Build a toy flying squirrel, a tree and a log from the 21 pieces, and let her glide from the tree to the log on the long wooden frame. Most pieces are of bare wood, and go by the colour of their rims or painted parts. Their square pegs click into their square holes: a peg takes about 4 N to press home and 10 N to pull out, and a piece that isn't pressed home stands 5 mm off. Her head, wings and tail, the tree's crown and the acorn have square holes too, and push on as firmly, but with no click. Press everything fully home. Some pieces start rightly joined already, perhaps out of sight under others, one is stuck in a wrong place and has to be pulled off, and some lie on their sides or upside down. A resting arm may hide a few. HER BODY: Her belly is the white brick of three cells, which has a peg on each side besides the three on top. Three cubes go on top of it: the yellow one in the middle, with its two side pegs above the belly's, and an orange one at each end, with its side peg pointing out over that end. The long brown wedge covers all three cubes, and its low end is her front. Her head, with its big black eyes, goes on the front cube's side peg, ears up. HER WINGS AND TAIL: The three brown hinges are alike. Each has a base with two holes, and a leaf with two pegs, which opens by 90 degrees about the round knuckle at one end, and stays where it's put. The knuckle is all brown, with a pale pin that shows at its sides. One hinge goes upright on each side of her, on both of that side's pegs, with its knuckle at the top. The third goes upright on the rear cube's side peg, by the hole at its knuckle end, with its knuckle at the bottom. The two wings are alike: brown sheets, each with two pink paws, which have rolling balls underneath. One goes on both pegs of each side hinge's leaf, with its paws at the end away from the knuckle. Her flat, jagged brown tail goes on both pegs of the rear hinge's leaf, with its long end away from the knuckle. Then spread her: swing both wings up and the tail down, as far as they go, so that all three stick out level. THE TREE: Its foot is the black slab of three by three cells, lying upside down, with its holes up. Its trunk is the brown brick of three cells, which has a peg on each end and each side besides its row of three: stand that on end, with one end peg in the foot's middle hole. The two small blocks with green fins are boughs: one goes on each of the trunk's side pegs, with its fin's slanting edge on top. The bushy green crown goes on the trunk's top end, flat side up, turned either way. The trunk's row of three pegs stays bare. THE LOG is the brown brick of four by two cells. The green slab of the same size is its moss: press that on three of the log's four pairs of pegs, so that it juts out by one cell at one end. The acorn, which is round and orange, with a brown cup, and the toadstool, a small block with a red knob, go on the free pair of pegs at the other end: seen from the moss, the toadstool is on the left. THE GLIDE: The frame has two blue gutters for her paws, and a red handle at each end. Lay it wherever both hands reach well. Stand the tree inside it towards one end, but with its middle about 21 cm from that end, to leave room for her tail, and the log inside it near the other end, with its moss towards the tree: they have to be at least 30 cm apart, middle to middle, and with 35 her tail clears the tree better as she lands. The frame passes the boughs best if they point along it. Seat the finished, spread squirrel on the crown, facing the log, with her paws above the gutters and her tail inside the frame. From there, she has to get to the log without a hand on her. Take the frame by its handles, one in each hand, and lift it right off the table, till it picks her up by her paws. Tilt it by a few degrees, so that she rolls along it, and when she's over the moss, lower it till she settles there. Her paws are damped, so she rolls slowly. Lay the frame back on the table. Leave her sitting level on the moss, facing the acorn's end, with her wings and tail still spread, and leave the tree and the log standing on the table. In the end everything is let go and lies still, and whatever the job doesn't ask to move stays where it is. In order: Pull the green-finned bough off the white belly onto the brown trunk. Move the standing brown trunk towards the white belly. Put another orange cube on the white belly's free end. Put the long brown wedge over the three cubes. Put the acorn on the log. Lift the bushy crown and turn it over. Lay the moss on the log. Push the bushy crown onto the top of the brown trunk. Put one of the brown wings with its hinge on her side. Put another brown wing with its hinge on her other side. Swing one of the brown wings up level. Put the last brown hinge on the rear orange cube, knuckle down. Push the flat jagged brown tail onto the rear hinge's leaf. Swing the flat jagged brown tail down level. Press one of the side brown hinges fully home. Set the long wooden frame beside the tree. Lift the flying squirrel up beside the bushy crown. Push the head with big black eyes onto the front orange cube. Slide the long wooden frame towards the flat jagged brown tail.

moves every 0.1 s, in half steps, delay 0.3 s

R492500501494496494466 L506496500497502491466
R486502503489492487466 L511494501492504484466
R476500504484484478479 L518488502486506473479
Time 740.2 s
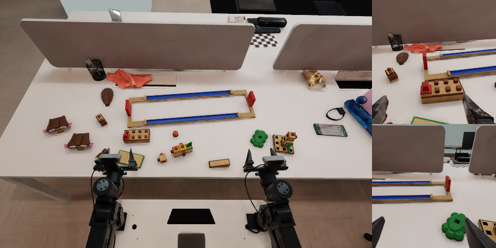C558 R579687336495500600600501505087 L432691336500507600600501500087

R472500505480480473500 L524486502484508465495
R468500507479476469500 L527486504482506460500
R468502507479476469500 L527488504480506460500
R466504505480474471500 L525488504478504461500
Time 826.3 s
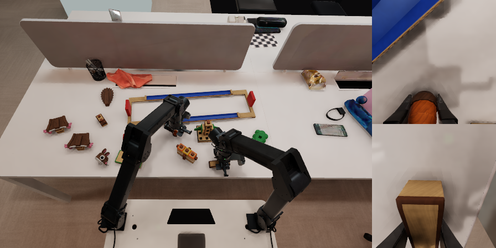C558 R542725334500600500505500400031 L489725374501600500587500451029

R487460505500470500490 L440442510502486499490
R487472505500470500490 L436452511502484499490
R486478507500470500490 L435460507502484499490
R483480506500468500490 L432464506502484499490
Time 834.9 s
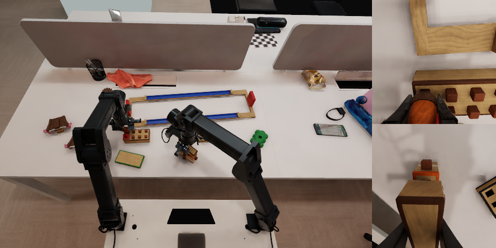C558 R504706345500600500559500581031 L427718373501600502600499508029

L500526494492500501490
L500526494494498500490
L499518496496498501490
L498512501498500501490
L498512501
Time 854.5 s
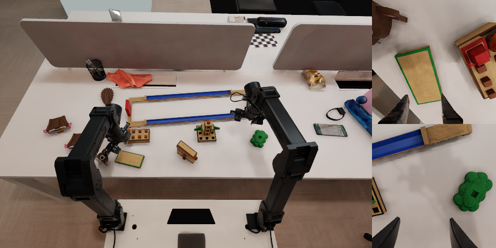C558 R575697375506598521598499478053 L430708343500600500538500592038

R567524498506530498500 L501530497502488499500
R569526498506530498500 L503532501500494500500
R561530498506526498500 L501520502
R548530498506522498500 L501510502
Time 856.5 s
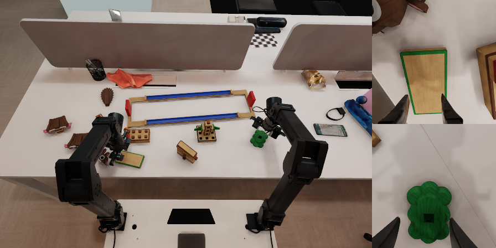C558 R600716372514597521582501442053 L430715340500600500524500597038

R505500502
hold
hold
hold
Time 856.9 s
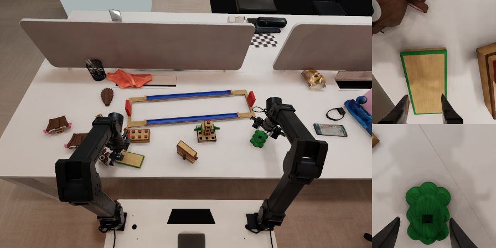C558 R601716372515597521581500442053 L430715340500600500524500597038

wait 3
R503516503 L500518500
R504532507 L502534499500498500500
R504526505 L501526502
R503524503 L501522504
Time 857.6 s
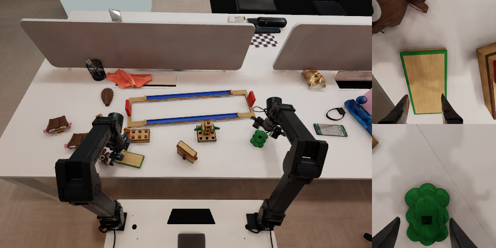C558 R601716373515596522581500442053 L430716340500600500524500597038

R504524505 L501524502
R503528503 L500526500
R501522502 L501520502
R501518502 L501516502
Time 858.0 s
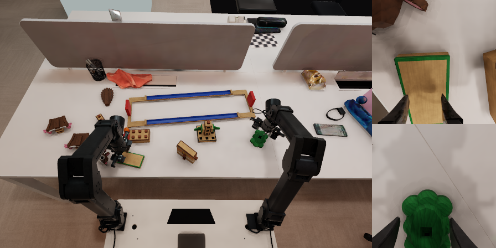C558 R602722374515596522581500441053 L430722339500600500523500597038

R501516502 L501516502
R501522504 L501518502
R502524506 L501520502
R500526506 L499522504
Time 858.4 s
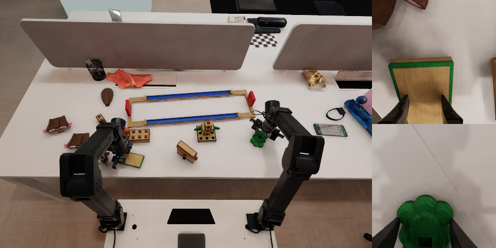C558 R603724374516596521581500441053 L430724340500600500523500597038

R499528504 L499524504
R499528503 L501524504
R499528503 L499522504
R499526503 L500522506
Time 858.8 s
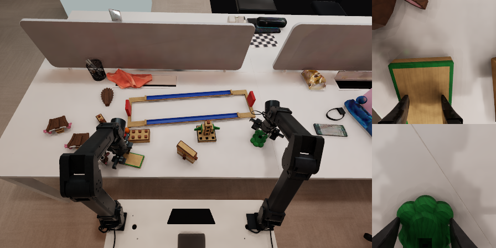C558 R603724375516596522581500441053 L430724340500600500523500597038

R499526503 L500522506
R499528503 L500522506
R499528503 L500522506
R498526501 L500522506
R498526501 L500522506
R498528501 L500522506
R499528503 L500522506
R499526503 L500520506
R498526501 L500520506
R498528501 L500522506
R498528501499498503460 L500522506502500499462
R498528501499498503460 L500522506502500499462
R494528494496498506460 L500520500500500500475
R500500500500500500478 L500500500500500500494
R500500500500500500495 L500500500
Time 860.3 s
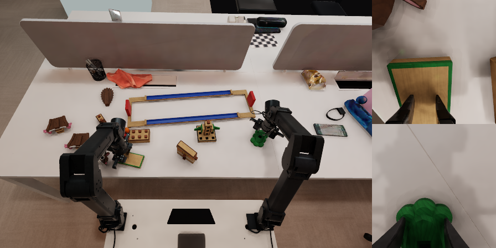C558 R604724377519595525581500441022 L430724340500600501523499597007

R497504499 L499504498
R495504498
R495496498499498503540 L499494498498500501540
R495488498499500503540 L502484499498500501540
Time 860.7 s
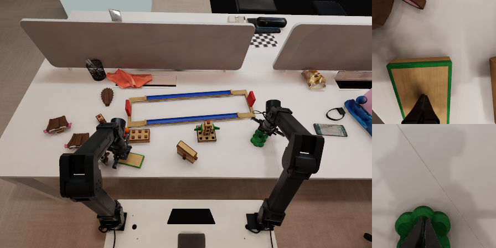C558 R606724378520595526580499440000 L430724340500600501523499597000

R488486489495498504540 L501484502500500500540
R482488483494496506540 L499486498500500500540
R476492479492494509540 L499490496500500500540
R475492481493494511529 L499492498500500500530
R483494487496496508513 L499494498500500500514
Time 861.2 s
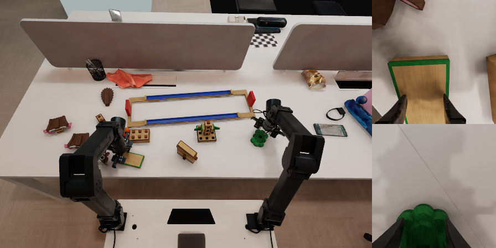C558 R605722376519595523580499440058 L430723340500600501523500597057

R489496493 L500494500
R493498498 L500498500
R495504498 L500500500
R496514499 L500508500
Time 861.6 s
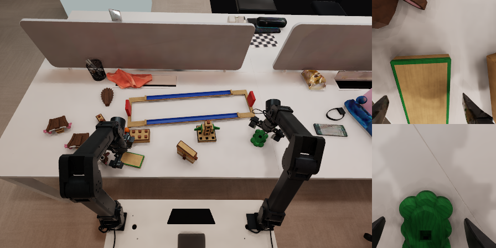C558 R602722374515597521581500441086 L430722340500600500523500597086

R497520503 L499514498
R498522505 L500514500
R499520503 L501514502
R498518501 L501516502
R498516501 L500518500
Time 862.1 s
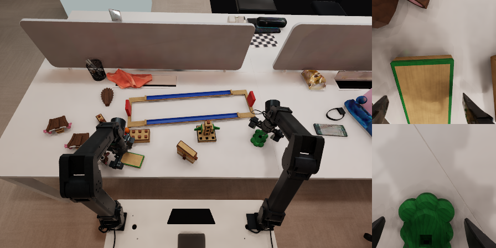C558 R602724375515597522581501441086 L430724339500600500523500597086

R498516501 L500514500
R498512501 L500510500
R497512499 L500510500
R497508499 L500508500
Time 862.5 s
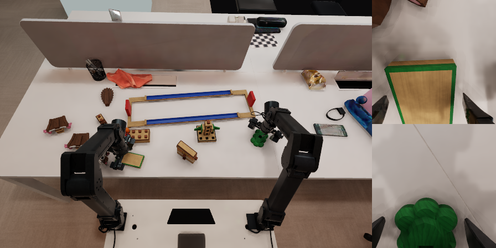C558 R603727376515597522581501441086 L430727339500600500523500597086

R495506498
R495504498
R495502498
R495502498
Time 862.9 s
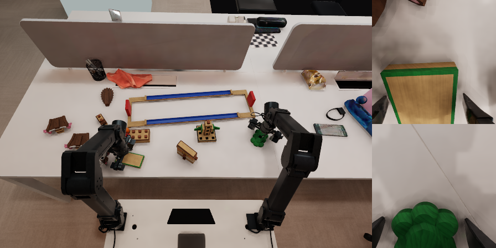C558 R603728376515596522581501441086 L430728339500600500523500597086

R495502498
R495502498
R495502498
R497502499
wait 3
R499500498500498500460 L498498501500500500460
R500498500500498500460 L499496503499500498460
R498498501500498500460 L501496502499500498460
R498498501500498500460 L500496500500500500460
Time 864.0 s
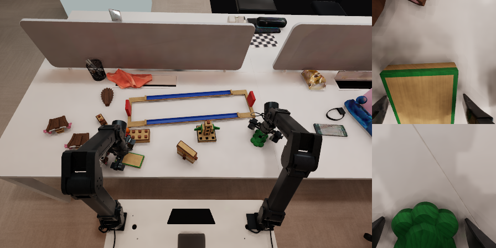C558 R603728376515596521582500442073 L430728339500600500523500597074

R499498503500500500460 L501496502502500499460
R499498503500500500460 L501496502502500499460
hold
hold
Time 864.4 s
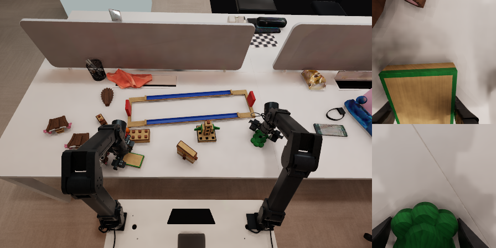C558 R603728376515597521582500443069 L430728340500600500523500597063

hold
hold
hold
hold
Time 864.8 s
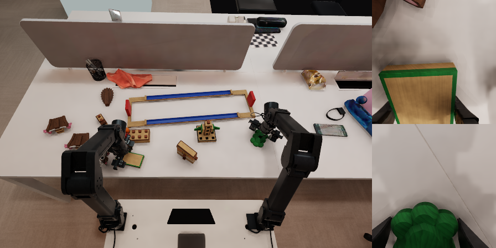C558 R603728376514597521582500443069 L430728340500600500523500597063

R500484500 L500482500
R497468499500498500490 L498464501
R493444504505500502490 L500442506
R489424510510502503490 L501430510500498500490
R472418524522506509490 L509414526502492499490
R459420533530510515490 L514402542504486499490
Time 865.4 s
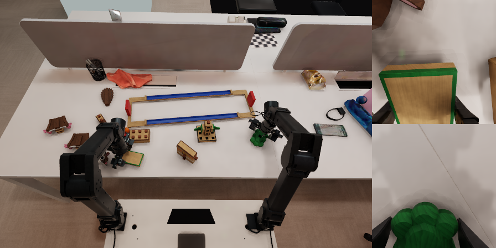C558 R602724376513597521583501444069 L430721341500600501523499597063

R455434536531508517490 L521420550504484499490
R460448537530508515490 L524444545499482498490
R465454533528508514490 L524456545497482499490
R478468522518506511490 L515472526497488499490
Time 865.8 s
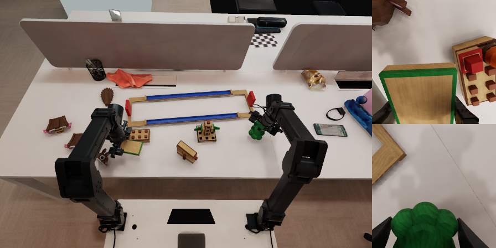C558 R595711381506594535580516442069 L432704349500600506517494598063

R476468523518504511490 L520498533496486499490
R469462526522504514490 L528514550494482500490
R460454531527504516490 L535520566496480499490
R456450532528504520490 L528536552496482499490
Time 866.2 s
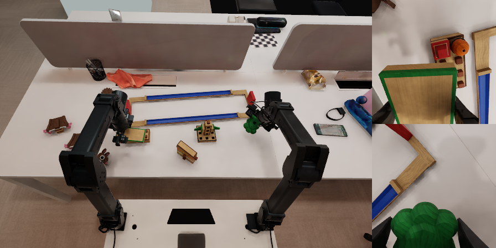C558 R589706385501589545576529442069 L436698357501600505508495600063

R455450530529504522490 L521556537494486500490
R458452527526502521490 L517558530496490499490
R452448527527500523490 L513548525500494500490
R444444528530500526490 L507538514
